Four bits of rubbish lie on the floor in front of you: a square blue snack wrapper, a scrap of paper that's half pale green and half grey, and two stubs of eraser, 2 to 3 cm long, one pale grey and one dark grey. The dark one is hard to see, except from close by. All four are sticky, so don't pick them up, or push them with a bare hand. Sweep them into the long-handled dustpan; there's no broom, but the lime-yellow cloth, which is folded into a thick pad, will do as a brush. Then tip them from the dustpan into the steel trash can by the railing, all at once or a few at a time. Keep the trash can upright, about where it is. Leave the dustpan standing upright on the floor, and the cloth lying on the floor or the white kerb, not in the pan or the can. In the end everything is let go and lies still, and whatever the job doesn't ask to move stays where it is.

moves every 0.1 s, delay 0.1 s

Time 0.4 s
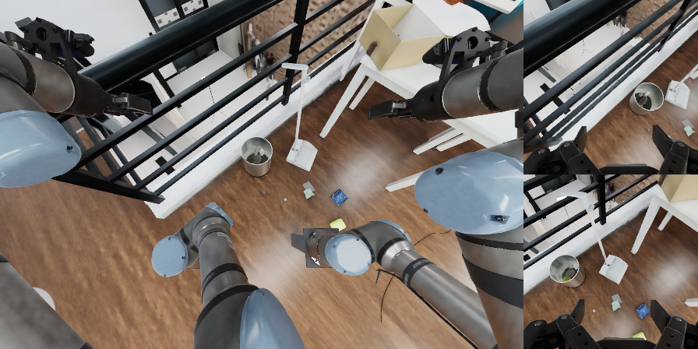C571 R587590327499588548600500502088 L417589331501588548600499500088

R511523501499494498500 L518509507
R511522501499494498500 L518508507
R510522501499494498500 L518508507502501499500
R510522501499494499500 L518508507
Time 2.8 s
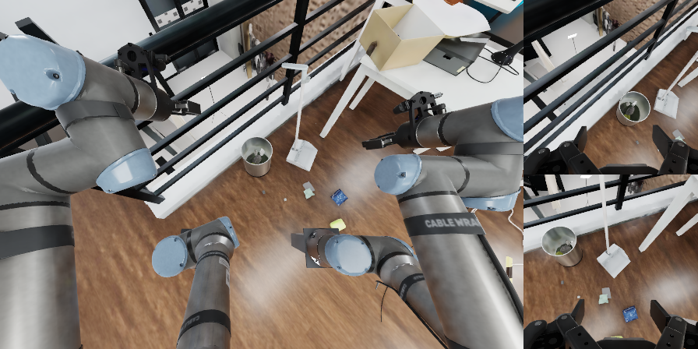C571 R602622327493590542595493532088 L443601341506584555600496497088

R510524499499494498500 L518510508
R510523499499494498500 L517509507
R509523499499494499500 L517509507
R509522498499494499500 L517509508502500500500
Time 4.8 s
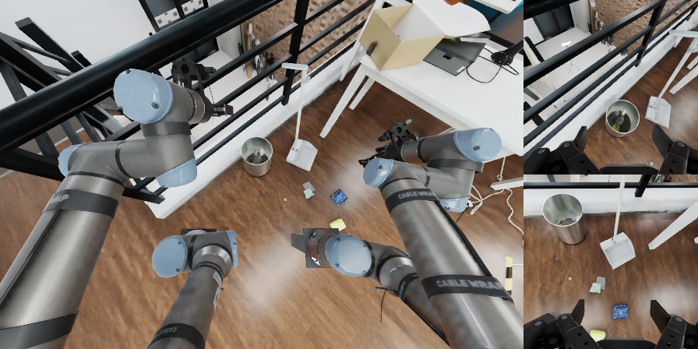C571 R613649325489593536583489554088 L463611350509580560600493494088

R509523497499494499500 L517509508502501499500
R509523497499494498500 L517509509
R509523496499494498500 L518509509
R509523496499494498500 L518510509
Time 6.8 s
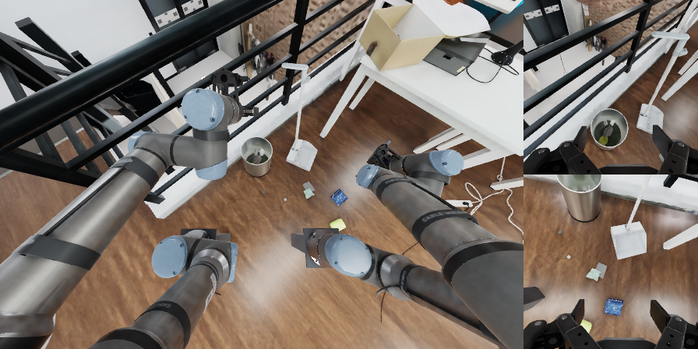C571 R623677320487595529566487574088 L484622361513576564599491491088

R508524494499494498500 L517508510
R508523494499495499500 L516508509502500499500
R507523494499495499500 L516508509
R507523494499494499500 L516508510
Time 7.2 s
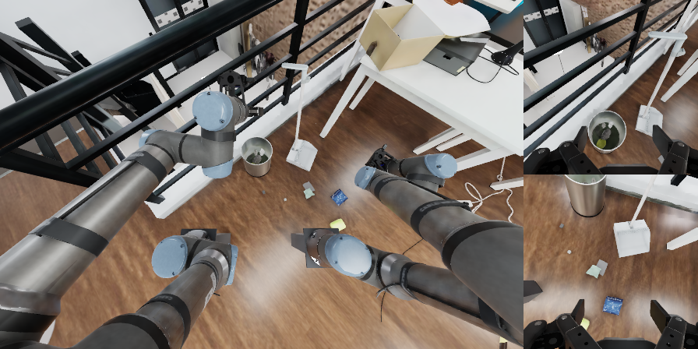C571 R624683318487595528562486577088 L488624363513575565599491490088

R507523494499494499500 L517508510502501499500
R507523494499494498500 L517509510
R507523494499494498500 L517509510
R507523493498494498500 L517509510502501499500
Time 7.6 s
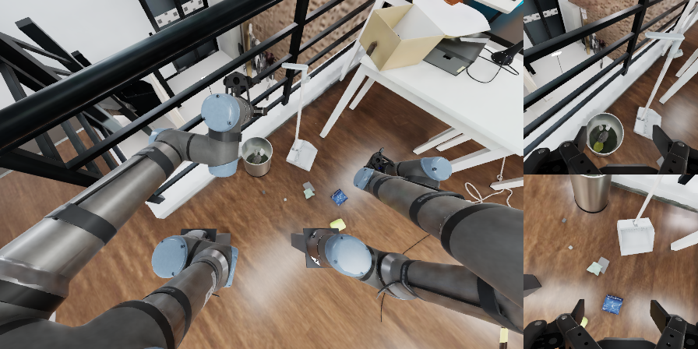C571 R626687317486595526559486580088 L491626365514574566599490490088

R508524493498494498500 L517509511
R507523493499494498500 L516508510
R507523493499494499500 L516508510502500499500
R507523493499494499500 L516508510
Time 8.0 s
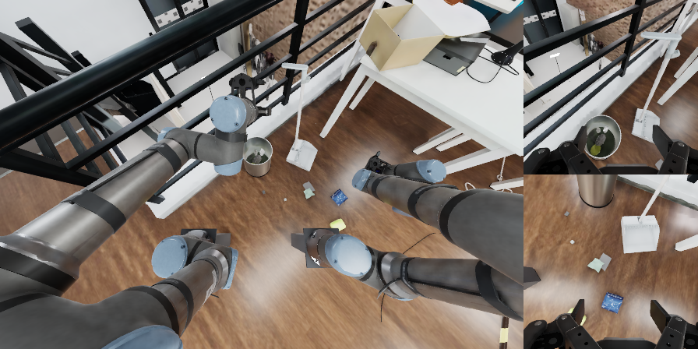C571 R627693315486596524554486583088 L496629368515573567599490489088

R507523493499494499500 L517508511
R507523493499494499500 L517509511502501499500
R507523493499494498500 L517509511
R507524492499494498500 L517509511
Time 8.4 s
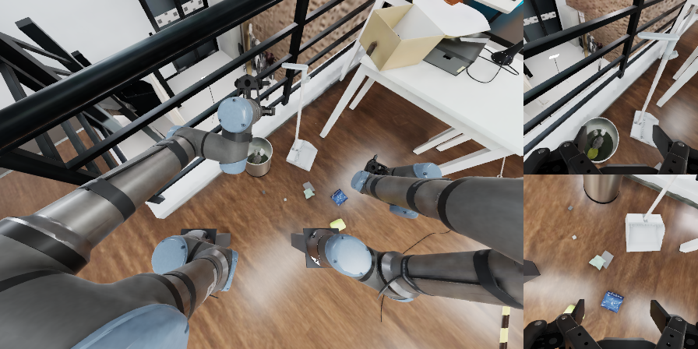C571 R629699314486596523549487586088 L500631370516572568599489489088

R507524492499494498500 L517509511502501499500
R507523492499495498500 L516508510
R506523492499495498500 L516508510
R506522492499495498500 L516508511502500499500
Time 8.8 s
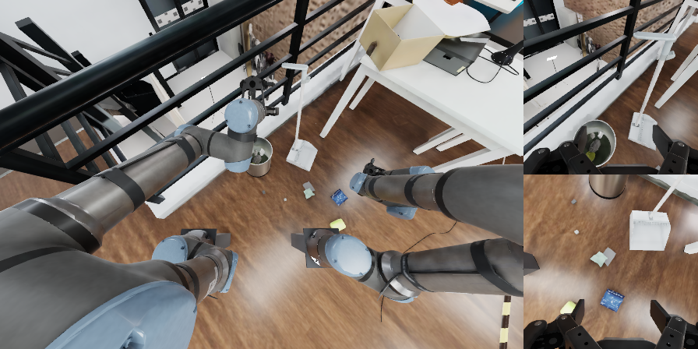C571 R631704312487597521545487588088 L503633372516571569599489488088

R506523492499494499500 L516509511
R506523492499494499500 L516509511
R506523492499494499500 L516509511502501500500
R507523492499494498500 L516509511
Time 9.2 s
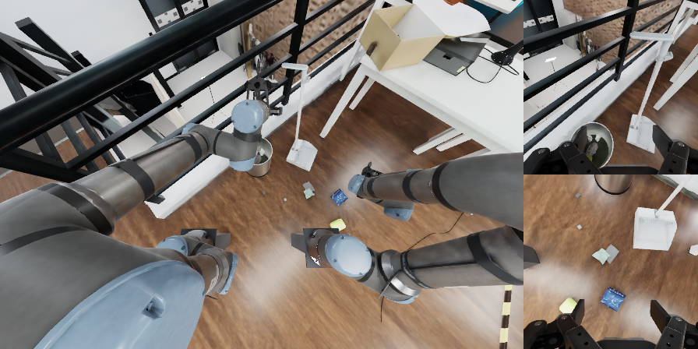C571 R632710310487597520540487591088 L507635375517570570599489488088

R507523492499494498500 L516509511502501499500
R507522492499494498500 L516509511
R506522492499494498500 L516509511
R506522492499494498500 L516509511502500499500
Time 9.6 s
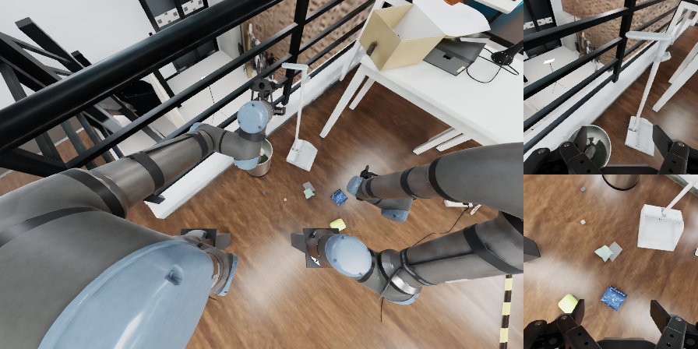C571 R633714308487597519536487592088 L510637377518569570598488487088

R506523492499494498500 L516509512
R506523492499494499500 L516509512
R506523492499494499500 L516509512502501499500
R506523491499494499500 L516509512
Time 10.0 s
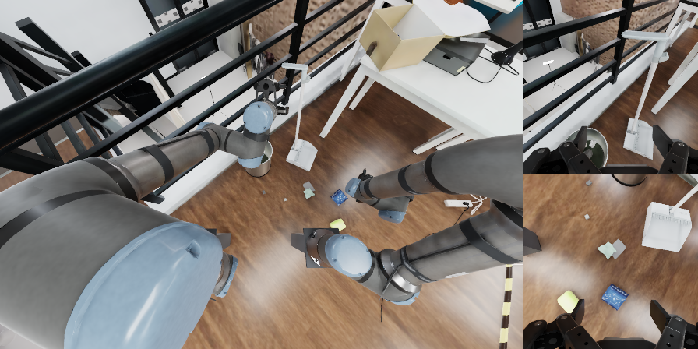C571 R634720306487598517531488594088 L515639380518568571598488486088

R506523491499494498500 L516509512
R506522492499494498500 L515509511502501499500
R506522491499494498500 L515509511
R506522491499494498500 L515509511
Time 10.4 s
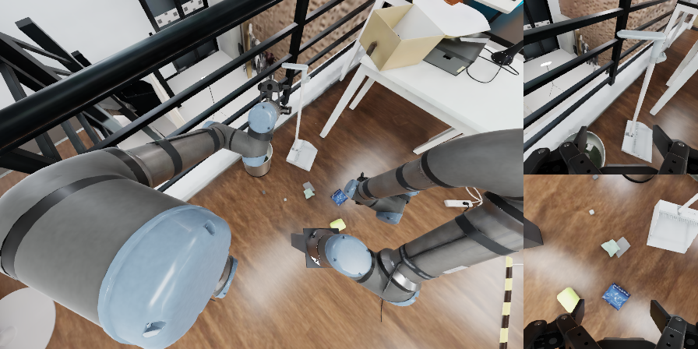C571 R636726304488598515526488596088 L518642383519567572598487485088

R506523491499494498500 L515509512502500500500
R506523491499494498500 L515509512
R505523491499494498500 L516509512502501499500
R505523490499494499500 L516509512
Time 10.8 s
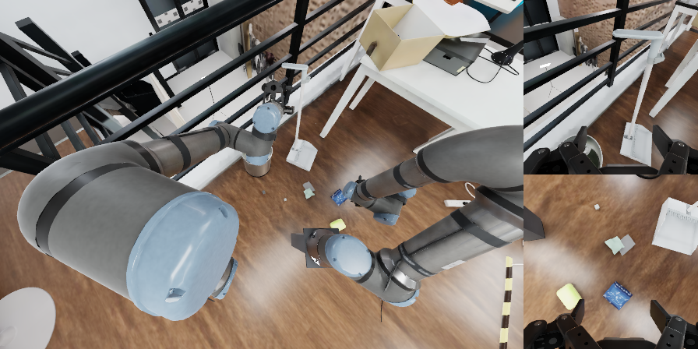C571 R637730302488598514521488597088 L521643385519566573598488485088

R505523490499494499500 L516509512
R505522490499495499500 L515509512502501499500
R505522490499495498500 L515509512
R505522490499495498500 L515509512
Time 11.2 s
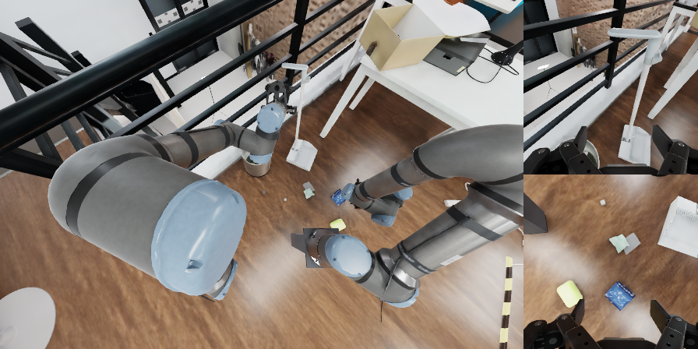C571 R638735300489599513516489598088 L525646388521565573598487484088

R505522490499494498500 L515509513
R505523490499494498500 L515510513502500499500
R505523490499494498500 L515510513
R505523489499494498500 L515510513
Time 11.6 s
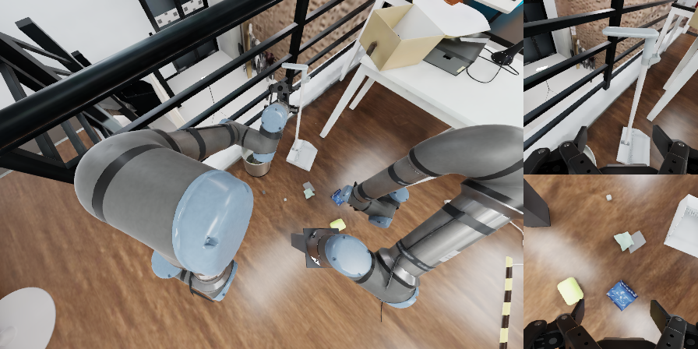C571 R639741297490599511511490599088 L528648391521564574598487484088

R505523489499494498500 L515510513502501499500
R505522490499494499500 L514509512
R505522489499494499500 L514509512
R504522489499494499500 L514509512502501499500
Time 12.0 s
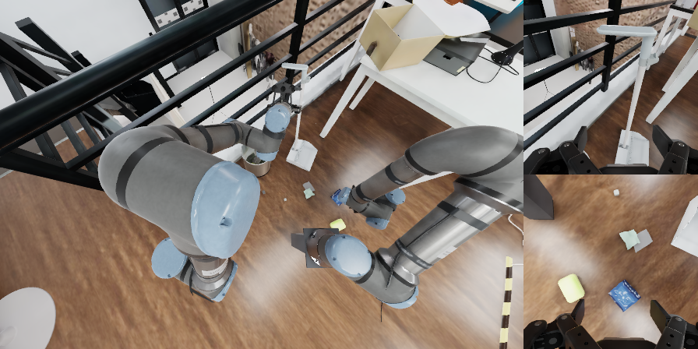C571 R640747294490599510506491599088 L532650394522563575598486483088

R504522489499494498500 L514509513
R504522489499494498500 L514510513
R504522488499494498500 L514510514
R504522488499494498500 L514510514502500499500
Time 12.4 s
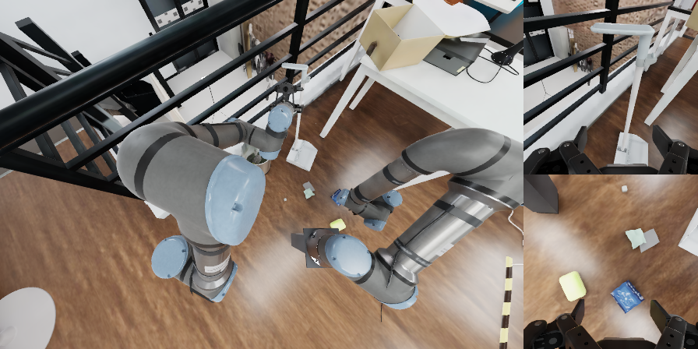C571 R641752292491599509500491600088 L535653397523562575597486482088

R504523488499494498500 L514510514
R504522489499495499500 L514509513
R504522489499495499500 L514509513502501500500
R504521488499494499500 L514509513
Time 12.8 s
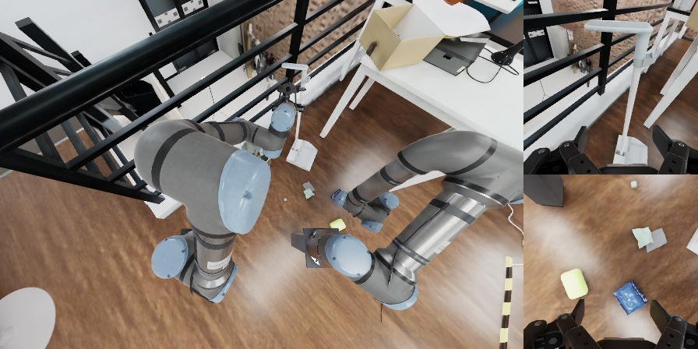C571 R641756289492599508496492600088 L538655400523561576597486482088

R503522488499494498500 L514510514502501500500
R503522488499494498500 L513510514
R503522488499494498500 L513510514502501499500
R503522487499494498500 L513510514
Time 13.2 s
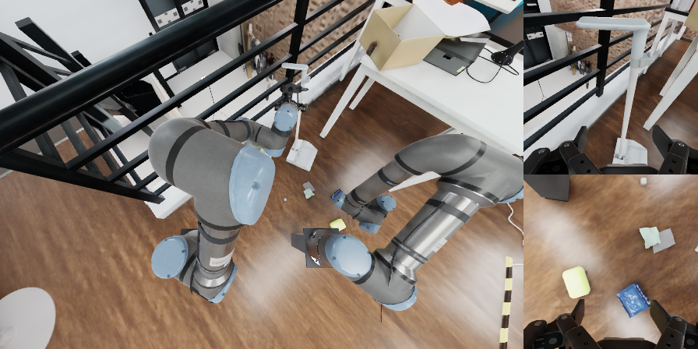C571 R642762286493600506490493599088 L541657404524559577597486481088

R503522487499494498500 L513510514
R503521488499494498500 L513510513502501499500
R503521488499494499500 L513510514
R503521488499494499500 L513510514
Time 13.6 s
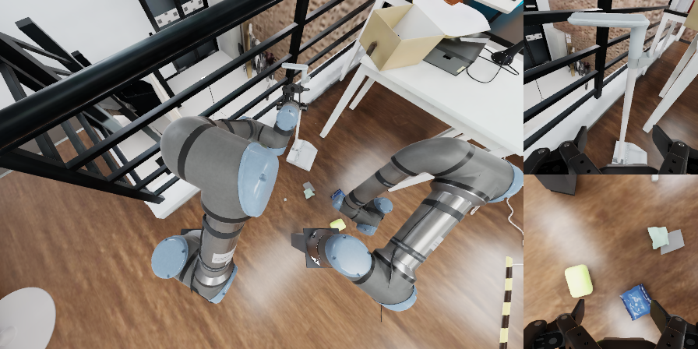C571 R643767283494600505485494599088 L544659407524558578597485480088

R503522487499494499500 L513510514
R503522487499494498500 L513510515502501499500
R503522486499494498500 L513510515
R503522486499494498500 L513510515
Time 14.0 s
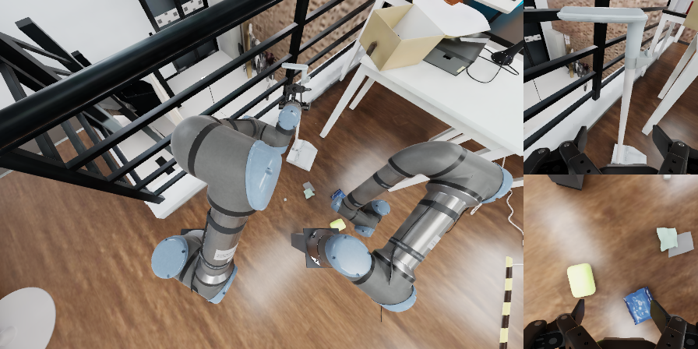C571 R643772280495600504480495598088 L547662410525557578597485480088

R503522486499494498500 L513510515
R503521487499495498500 L513509514502501499500
R502521487499495498500 L510507510
R502521487499495498500 L507505507
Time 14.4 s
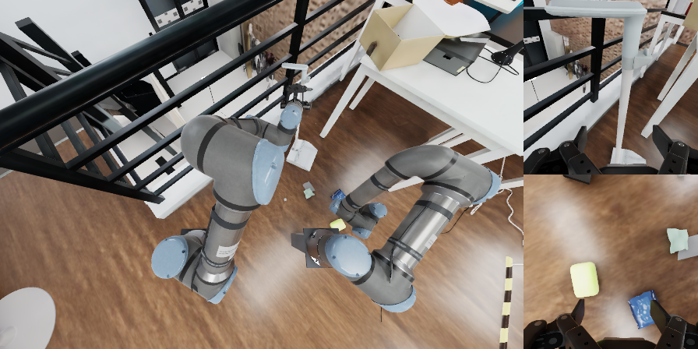C571 R644777277496600503476496597088 L550664414526556579597485479088

R502521487499494499500 L504503504
R502521486499494499500 L502502502
R502521486499494499500 L502501501
R502522486499494498500
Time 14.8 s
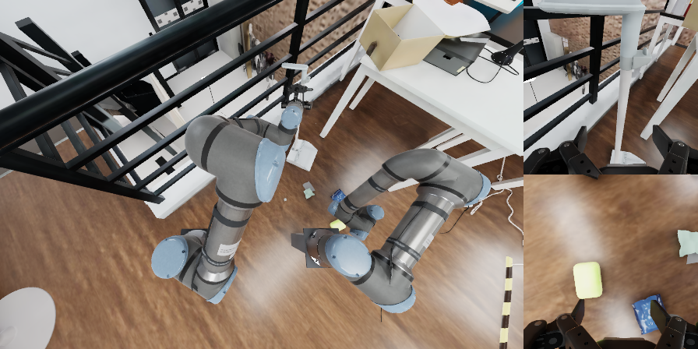C571 R644781274497600502472497596088 L551664415526555579596484479088

R502522486499494498500
R502521486499494498500
R502520486499495499500
R501520486499496499500
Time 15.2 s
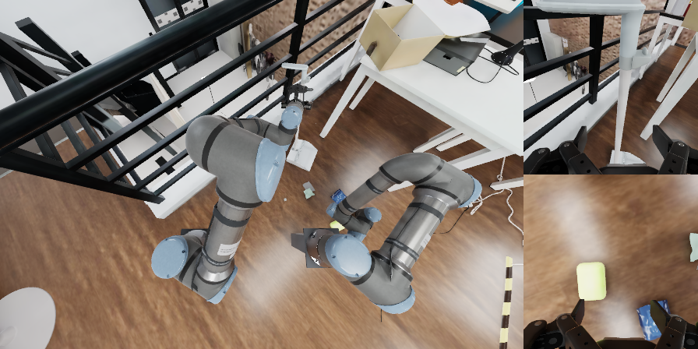C571 R644787271499600501466499594088 L551665415527555579596484479088

R501520485499497499500
R501521485
R501521485
R501521485500498499500
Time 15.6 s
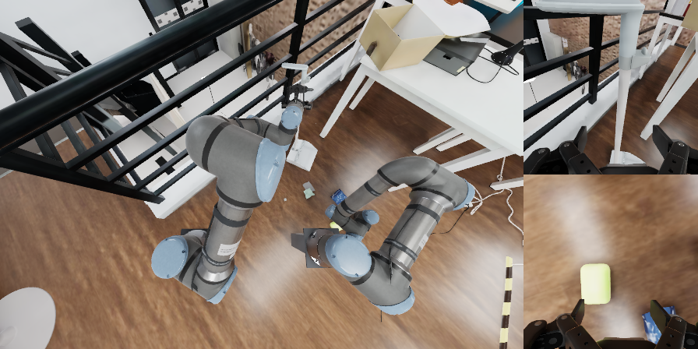C571 R645791267499600500464499593088 L551665415527555579596484478088

R501521485
R501520486
R501519486
R501518487
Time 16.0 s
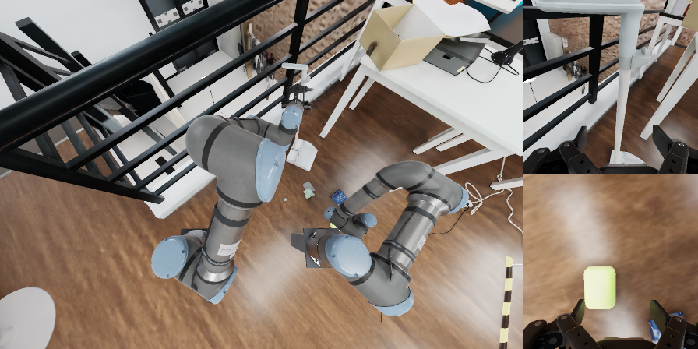C571 R645796264500600500463500593088 L551665415527555579596484478088

R501516488
R501515489
R501513490
R500512491
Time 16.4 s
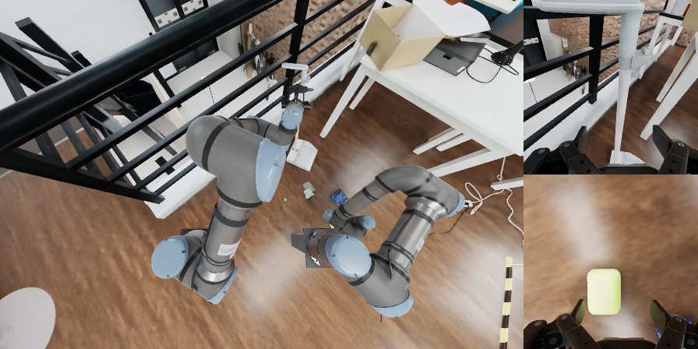C571 R645799262500600500462500593088 L551665415527555579596484478088

R500511492
R500510493
R500509493
R501508494
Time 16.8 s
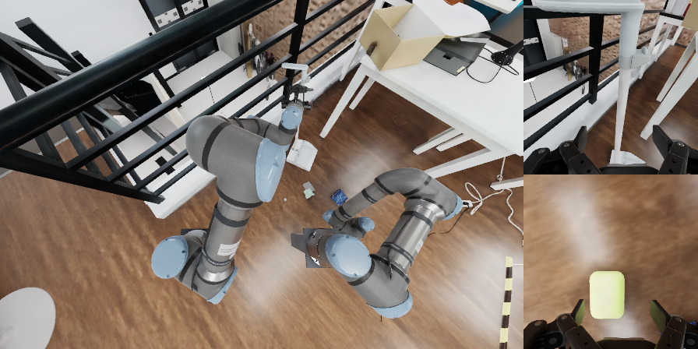C571 R645802260500600500462500593088 L551665415527555579596484479088

R501508494
R501507495
R500506495
R500506496
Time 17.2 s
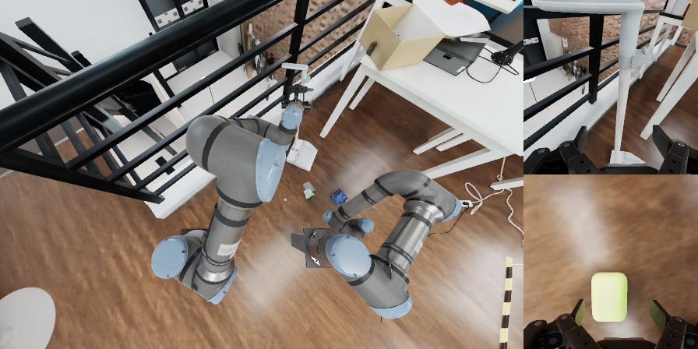C571 R645804258500600500462500593088 L551665415527555579596484478088

R500505496
R500505497
R500505497
R500504497
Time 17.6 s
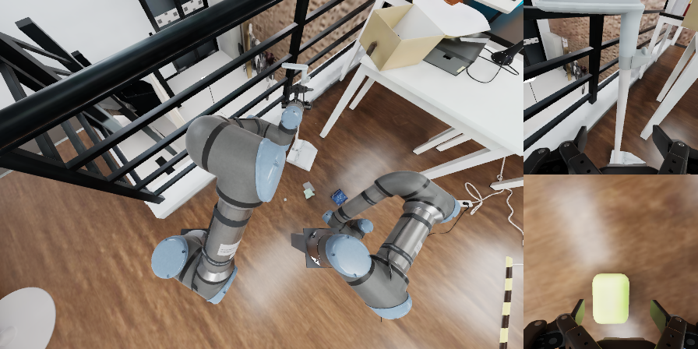C571 R645805258500600500462500593088 L551665415527555579596484478088

R500504497
R500504497
R501504497
R501504497
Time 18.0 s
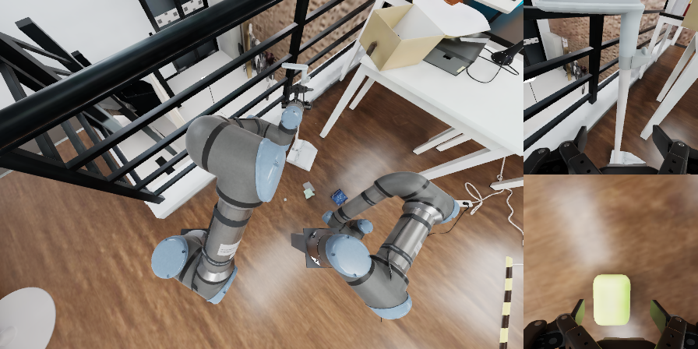C571 R645806257500600500462500593088 L551665415527555579596484478088

R501504497
R500504497
R500504497
R500503498
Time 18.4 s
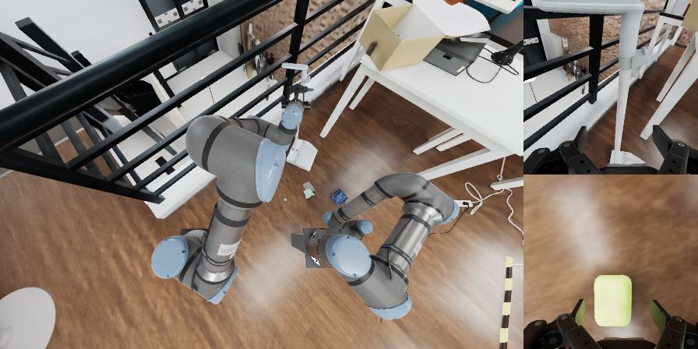C571 R645806256500600500462500593088 L551665415527555579596484478088

R500502498
R500502499
hold
hold
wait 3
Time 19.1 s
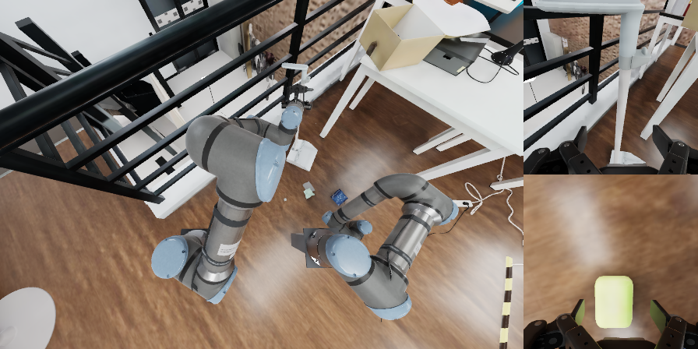C571 R645807256500600500462500593088 L551665415527555579596484478088

hold
R501504500500499500500 L502504504500500500461
R503508500 L504507509500500500461
R504512501 L506511513500500501461
R504514501 L507515515
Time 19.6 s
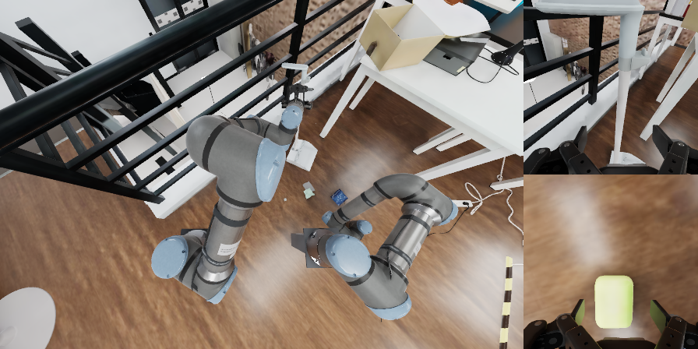C571 R645808256500600501462500593088 L552665415527555579596484478080

R504516501 L508516517500499501477
R504516501 L508516516500500501493
R504516500 L509516517
R504516500 L509517517
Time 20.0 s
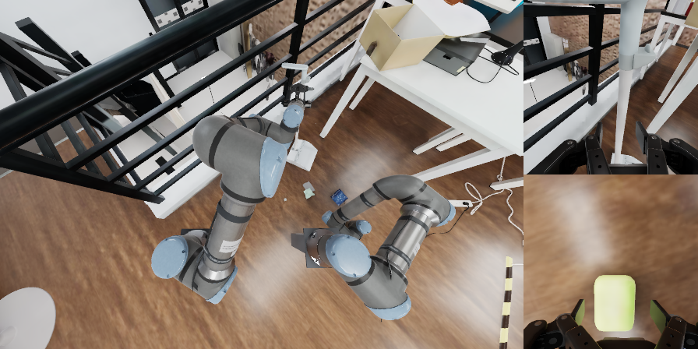C571 R646811256500600501462500592088 L553668419526555579597485479049

R505516500 L509517517
R505517501499499500500 L509517517
R505517501 L509517517
R504516501 L509517517
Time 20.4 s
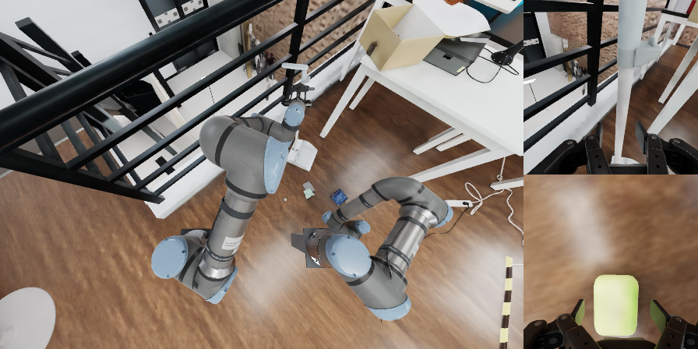C571 R648816256500600500461500592088 L556671424526555580597485479049

R503512501 L507514513
R502513500 L506512511
R501514500 L505511510
R500515500 L505510509
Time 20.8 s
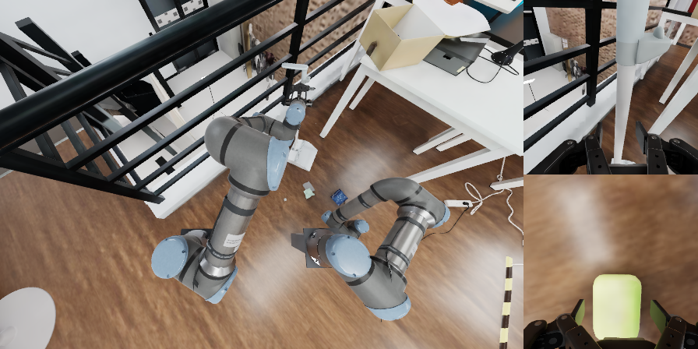C571 R649819257500600500461500592088 L557674427526555580597485479049

R500515500 L504510508
R500514500 L504510508
R500513500 L504509507
R499512500 L503509507
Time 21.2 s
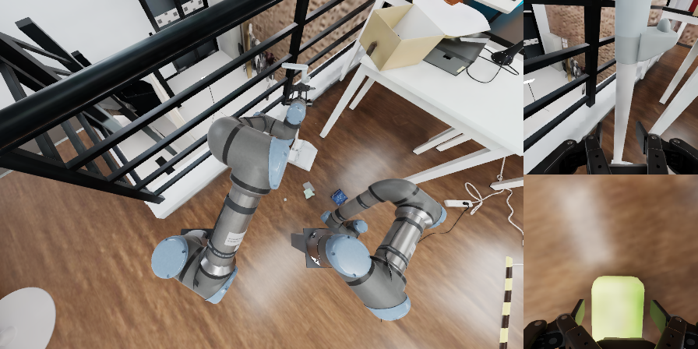C571 R649822257500600500461500592088 L558676429526555580597485479049

R499511499 L503508506
R499511499 L503507505
R499510500 L502507505
R500509500 L502507504
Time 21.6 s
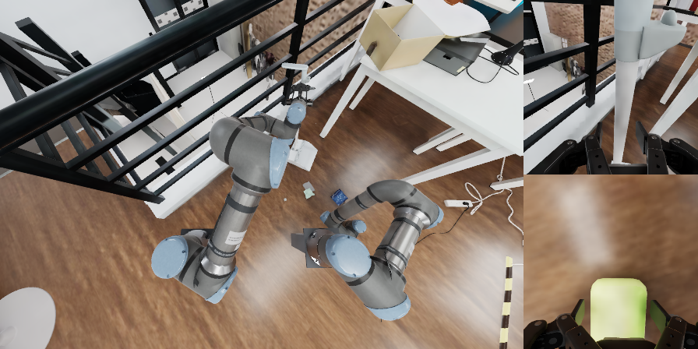C571 R649825257500600500461500592088 L559677431526555580597485479049

R500508500 L502506504
R500507500 L502506504
R500506500 L502506503
R499505500 L502505503
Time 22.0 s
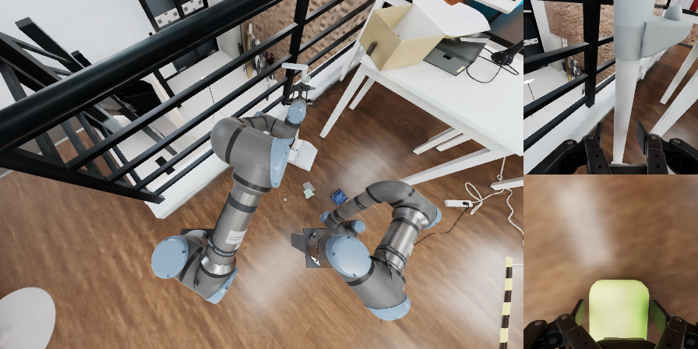C571 R649827257500600500461500592088 L559678432526555580597485479049

R499505499 L501505503
R499504499 L501505502
R499504500 L501505502
R500504500 L501505502
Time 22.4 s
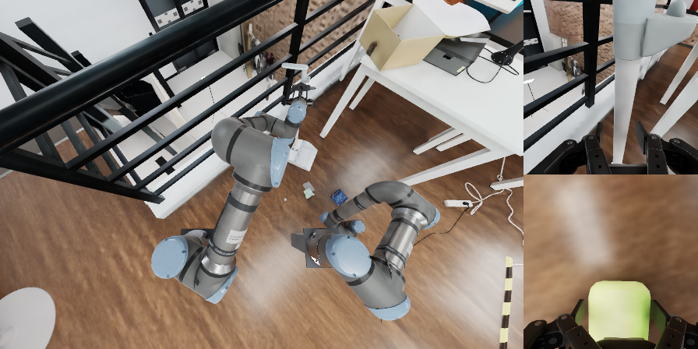C571 R649828257500600500461500592088 L560678432526555580597485479049

R500504500 L501505502
R500504500 L501505502
R500505500 L501505502
R499505500 L501505502
